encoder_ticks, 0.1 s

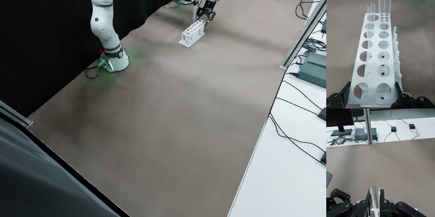R joints 39 18 43 -115 -74 104 125, 312 12 266, 83 -10 -55, -13 -99 -2, 16. L joints -15 17 -32 -137 -87 156 135, 340 88 87, -8 -67 -74, -99 12 0, 72. Camera 859 -1134 859, -36 44 -83, 83 55 -7
2490,2249,2542,737,1209,3233,3467,16,1881,2245,1687,490,1055,3823,3587,72

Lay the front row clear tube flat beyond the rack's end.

2483,2241,2546,737,1236,3234,3444,0,1881,2245,1687,486,1057,3823,3587,31
